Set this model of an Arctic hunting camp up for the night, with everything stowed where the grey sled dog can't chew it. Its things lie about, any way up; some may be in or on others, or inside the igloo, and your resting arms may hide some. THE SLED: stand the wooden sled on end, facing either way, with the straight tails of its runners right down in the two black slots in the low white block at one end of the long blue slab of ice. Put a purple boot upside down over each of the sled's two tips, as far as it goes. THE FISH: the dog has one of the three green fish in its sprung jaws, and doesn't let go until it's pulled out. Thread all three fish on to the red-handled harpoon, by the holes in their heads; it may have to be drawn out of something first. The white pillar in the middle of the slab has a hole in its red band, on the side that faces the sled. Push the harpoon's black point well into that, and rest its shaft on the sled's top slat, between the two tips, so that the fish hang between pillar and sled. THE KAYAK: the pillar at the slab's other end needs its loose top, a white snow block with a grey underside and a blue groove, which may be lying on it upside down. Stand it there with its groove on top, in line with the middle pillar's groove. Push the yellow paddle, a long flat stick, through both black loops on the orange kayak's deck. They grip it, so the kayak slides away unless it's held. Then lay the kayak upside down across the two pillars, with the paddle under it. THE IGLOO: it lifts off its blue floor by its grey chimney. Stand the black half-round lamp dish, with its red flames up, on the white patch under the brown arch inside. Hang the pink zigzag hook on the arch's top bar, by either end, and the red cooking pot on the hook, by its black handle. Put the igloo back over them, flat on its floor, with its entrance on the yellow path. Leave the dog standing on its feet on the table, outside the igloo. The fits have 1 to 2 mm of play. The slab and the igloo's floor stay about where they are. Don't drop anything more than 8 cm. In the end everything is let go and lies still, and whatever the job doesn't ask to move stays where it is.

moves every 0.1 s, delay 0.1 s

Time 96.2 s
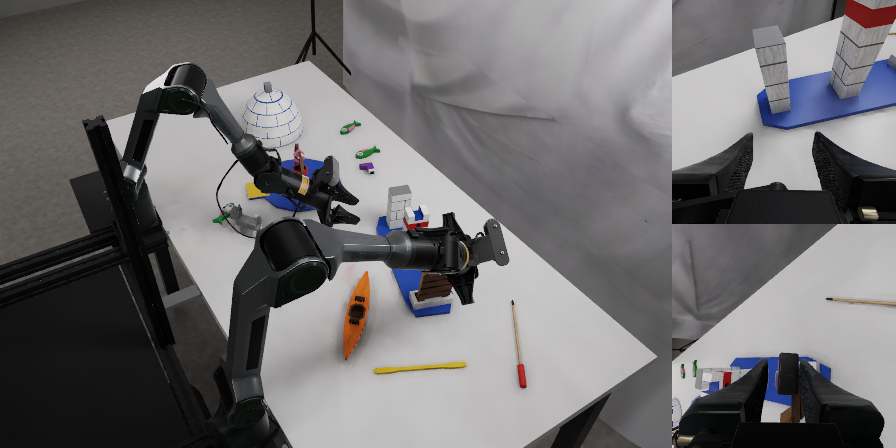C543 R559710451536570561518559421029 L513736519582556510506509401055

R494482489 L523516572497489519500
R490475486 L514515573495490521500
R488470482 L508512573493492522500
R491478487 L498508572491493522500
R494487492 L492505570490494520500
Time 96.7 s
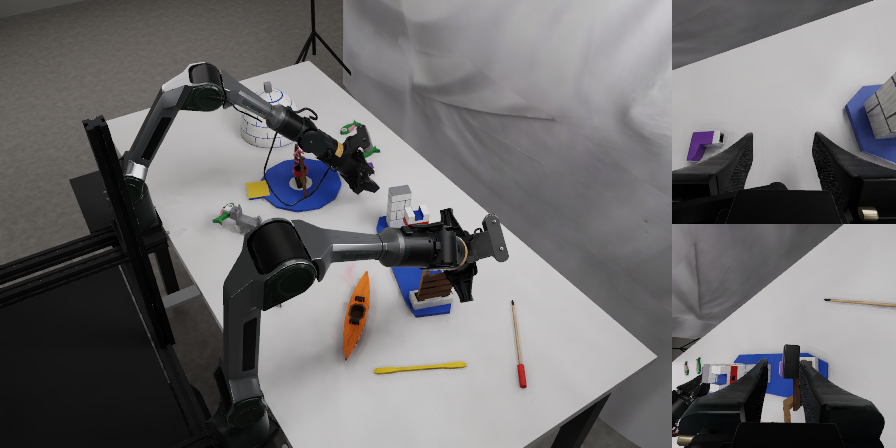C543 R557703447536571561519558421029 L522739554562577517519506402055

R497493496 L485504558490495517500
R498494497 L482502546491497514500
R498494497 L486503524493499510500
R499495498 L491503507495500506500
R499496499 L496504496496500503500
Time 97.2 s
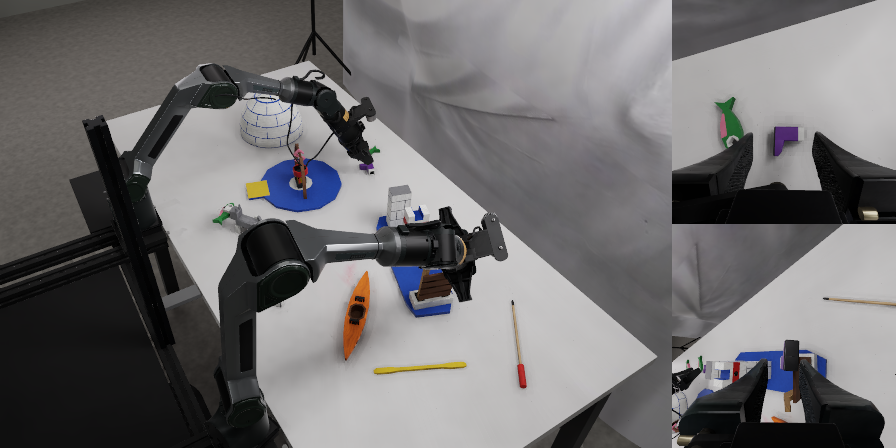C543 R556702446536571561519558421029 L518739571550585514523502403055

R500498499 L497504494497500502500
L498503495
L498502495
L498501496
L499501497
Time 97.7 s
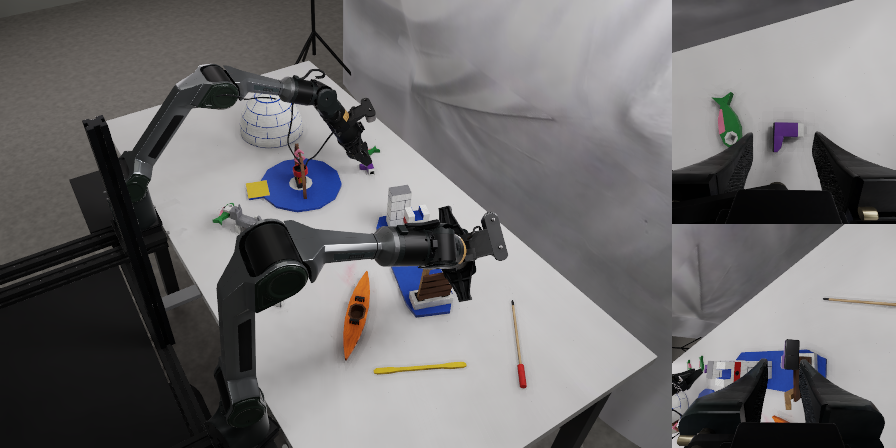C543 R556702446536571561519559421029 L517740570549587512523500403055

hold
hold
hold
L504509499500501500500
L509518499500502500500
L511523499
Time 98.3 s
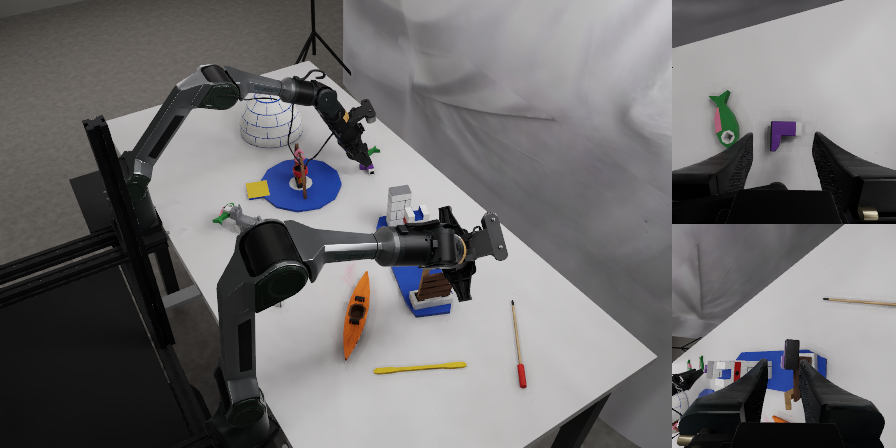C543 R556702446536571561519559421029 L518742570548587511523499403055

L511523500
L510516502
L510509504502501497500
L508502504502500497500
L506498504502500497500
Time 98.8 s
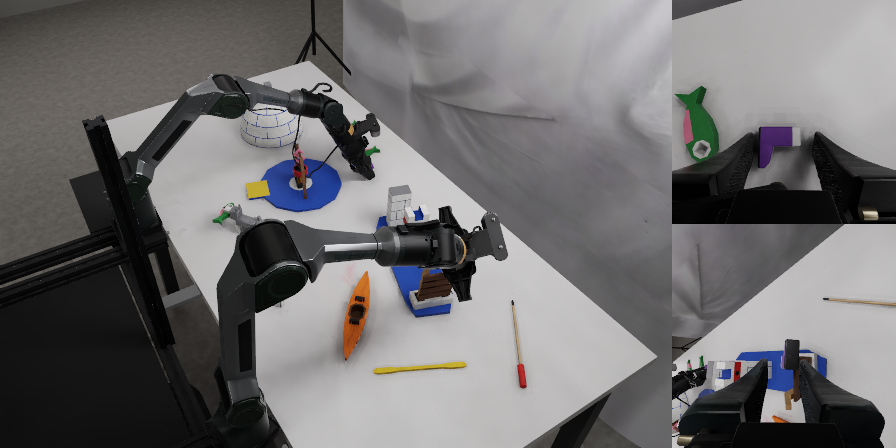C543 R556702446536571561519559421029 L520750569547588509521499402055

L505497504
L505497503
L504497503
L504497503
L503498503
L502499502
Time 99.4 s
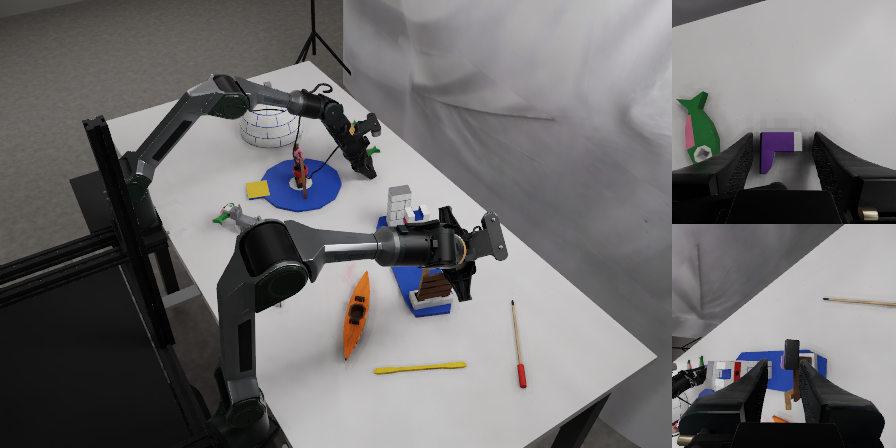C543 R556702446536571561519559421029 L521750569549587510521500402055

hold
hold
hold
hold
L500500500500500500470
L500500500500500500470
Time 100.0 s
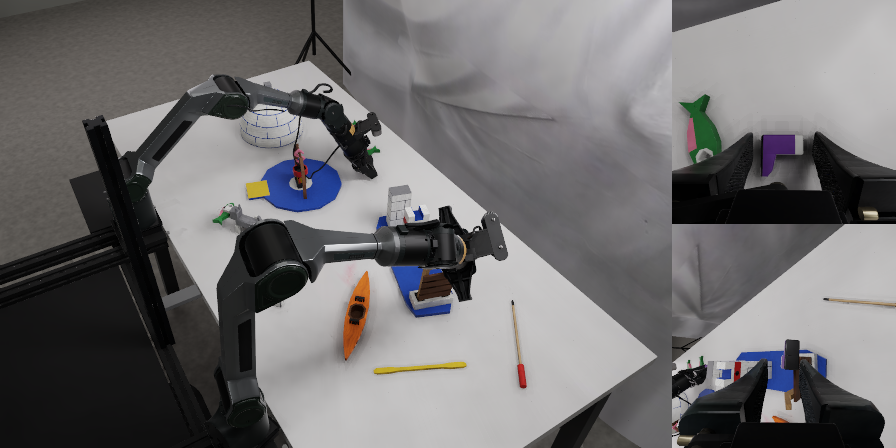C543 R556702446536571561519559421029 L522750570549586510521500402042

L500500500500500500483
L500500500500500500490
L500500500500500500490
L500500500500500500490
L499487497500501501490
L499474494
L497472474500510503490
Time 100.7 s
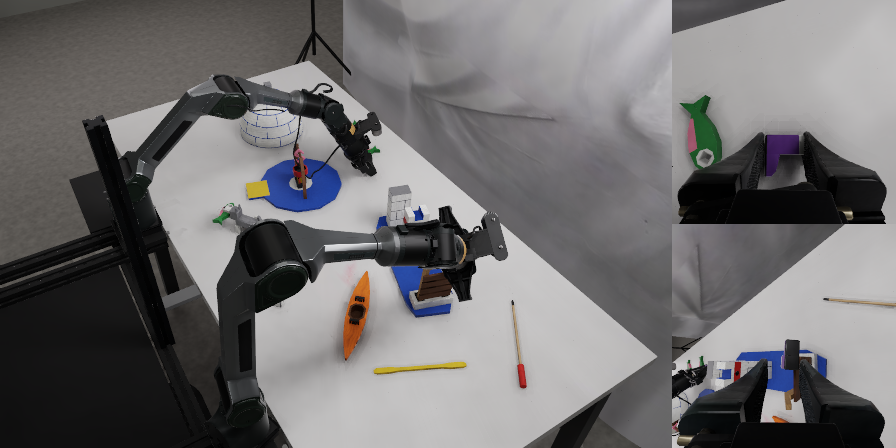C543 R556702446536571561519559421029 L522748569549587510520500402035

L495474455501517504490
L491483436501525505490
L485493423501530507490
L479498419500532508490
L475497420500532507490
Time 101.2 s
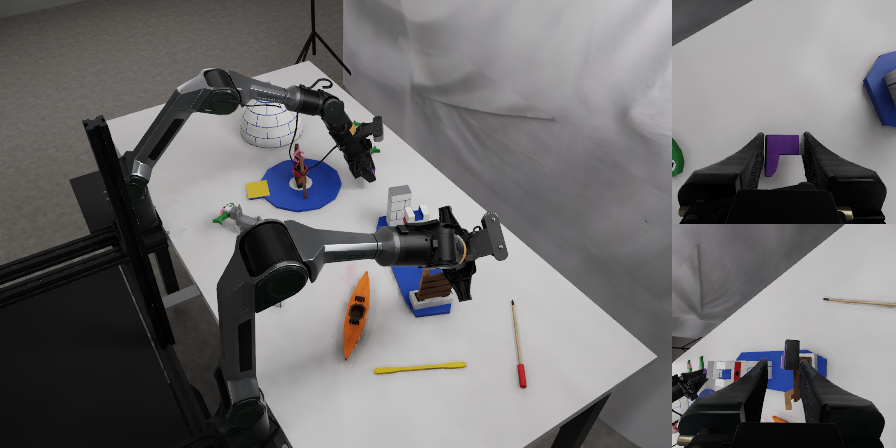C543 R556702446536571561519559421029 L519741543545589495484502401035

L472496422500532506490
L470496424500533505490
L469498423500534504490
L468500423499534504490
L467502423498535503490
